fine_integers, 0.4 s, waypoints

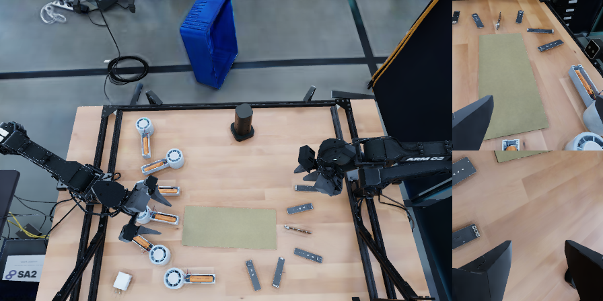R 22 -232 138, 5 63 -78, 32 73 61, 41. L -117 197 177, -29 -81 -52, -96 28 10, 80. Camera -307 14 1035, 42 -1 -91, -2 -100 0
2173,-23158,13776,-4925,-28634,-10283,4094,-11679,19676,17712,13584,-17106,6560,7980

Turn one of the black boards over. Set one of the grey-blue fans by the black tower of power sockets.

-732,-23240,10538,6537,-30746,-3214,3962,-23058,17704,11608,13598,-20877,4650,7980
